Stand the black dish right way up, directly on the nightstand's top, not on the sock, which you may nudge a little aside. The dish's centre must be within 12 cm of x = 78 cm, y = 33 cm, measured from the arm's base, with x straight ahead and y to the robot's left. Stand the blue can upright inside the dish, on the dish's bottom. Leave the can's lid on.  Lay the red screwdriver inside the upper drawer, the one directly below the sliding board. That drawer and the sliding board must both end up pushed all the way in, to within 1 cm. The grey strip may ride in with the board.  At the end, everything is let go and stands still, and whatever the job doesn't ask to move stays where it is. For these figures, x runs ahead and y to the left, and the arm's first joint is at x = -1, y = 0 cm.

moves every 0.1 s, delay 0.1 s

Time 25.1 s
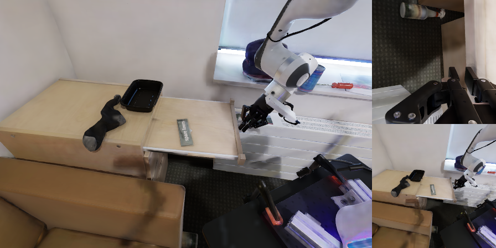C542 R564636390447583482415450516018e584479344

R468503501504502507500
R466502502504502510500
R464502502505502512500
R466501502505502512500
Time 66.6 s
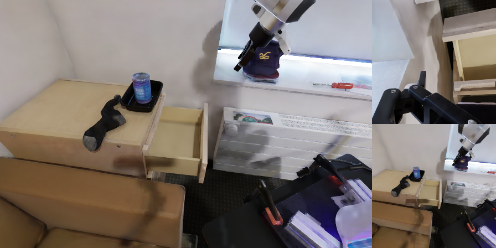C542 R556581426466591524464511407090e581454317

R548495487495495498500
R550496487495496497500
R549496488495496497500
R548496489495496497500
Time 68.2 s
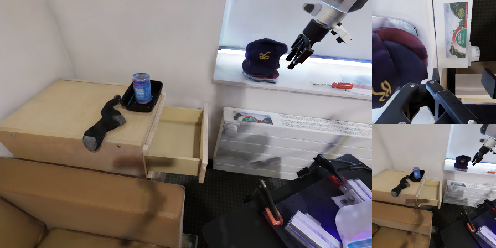C542 R612580432480596518477513404060e593456324

R551505500495497496500e515510515
R549504500495497496500
R548505500495496497500
R548505501494496497500
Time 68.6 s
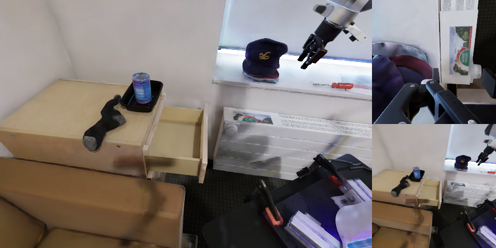C542 R627580434485597517480514403060e596459328

R547505501494497497500
R548505501494497497500
R549505501494497496500
R549505501494497496500
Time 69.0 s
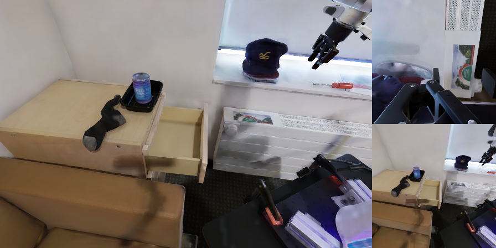C542 R641581437489598515483513402060e600463332

R550504501494497496500
R551504501494497496500
R551504501494497496500
R552504501494497496500
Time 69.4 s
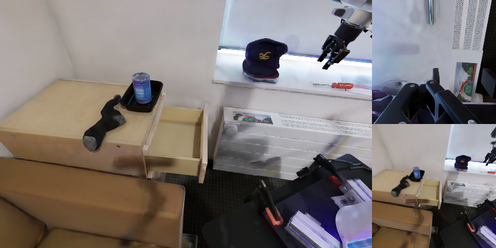C542 R654582440493599514486513402060e604468337

R552504501494497496500
R551504501494497496500
R552504501494497496500
R552504502494497496500e527525514
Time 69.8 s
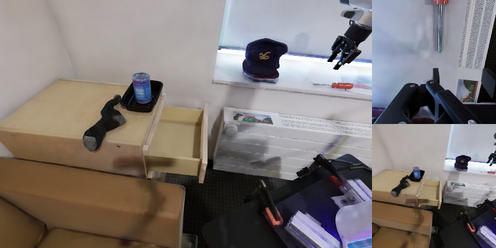C542 R669583442497599513490513401060e609473342

R551504502494498496500e528526513
R547503502495498497500
R541503501495498498500
R534503500495498498500
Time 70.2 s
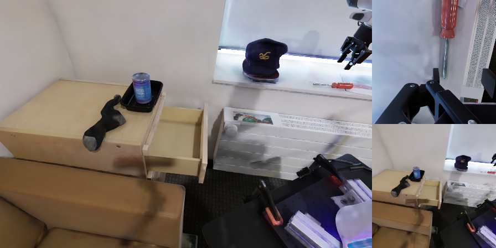C542 R683584445502599512493512401060e615480345

R528502499495498499500
R522502498495499499500
R516501496495499500500
R514500495496500500500
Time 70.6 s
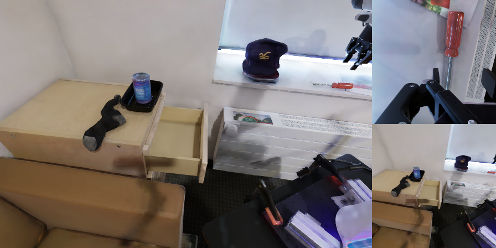C542 R691585446504599511495512401060e620485347

R512500494496500500500
R512500493496500500500
R512500493495500500500
R513500493495499500500
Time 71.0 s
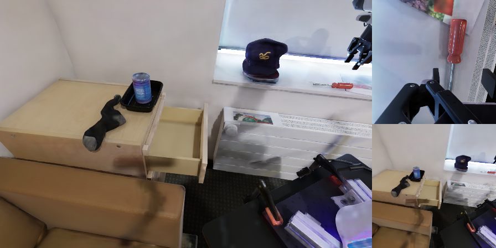C542 R693585448505599512495512401060e621487348

R512500492495500500500
R510500492496500500500
R507500491496500501500
R505499490496500501500
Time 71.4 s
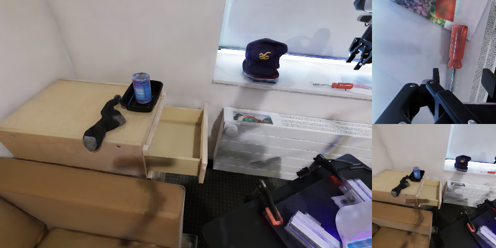C542 R696585448506599511496512401060e623489348

R503499490496500501500
R503498490496500501500
R502499490496500501500
R502499490496501501500
R502499490496501501500
R503499490496501501500
R503499490496501501500
R503499490496501501500
R503499490496501501500
R503499490496501501500
R502499491496501501500
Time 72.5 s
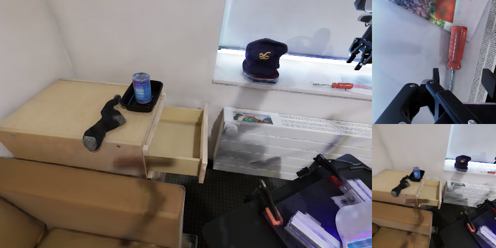C542 R696585448506599510497511401060e623489348

R502499494497501501500
R500499497
hold
hold
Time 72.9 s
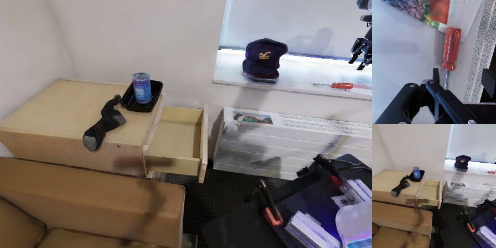C542 R697585446505600508497508400060e624489348

hold
hold
hold
hold
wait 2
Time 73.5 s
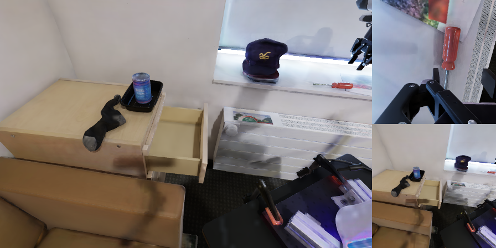C542 R697585446505600507496507400060e624490348

hold
R500510501500501500500
R500521502500502500500
R501534504500503500500
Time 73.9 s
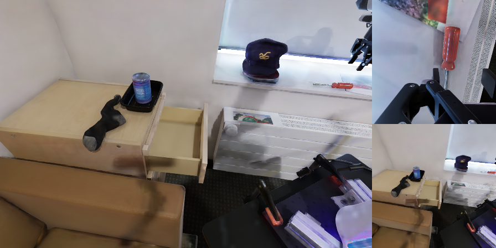C542 R697586446504600507495507400060e624490348

R502544506501503500500
R504536508502503499500
R504531509503502499500
R504526510504502499500
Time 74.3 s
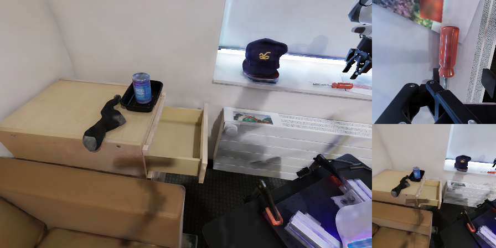C542 R696597445504600504493504400060e625496350

R503522511504502500500
R503521511504502500500
R503521511504501500500
R503521511504501500500
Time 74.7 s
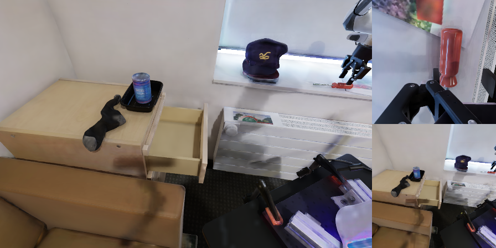C542 R697604445504600504491504400060e626500351

R503522511504500500500
R503522511504500500500
R503521511505500499500
R503520511505501499500
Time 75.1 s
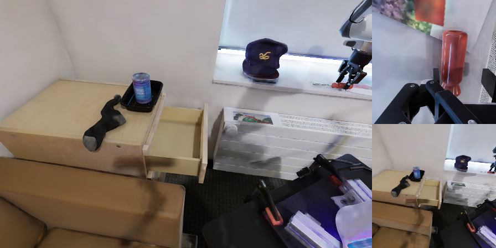C542 R697610446504600503491504400060e628505352

R502514510504501500460
R501508509504501500460
R502502509504500500460
R501504507504500500460
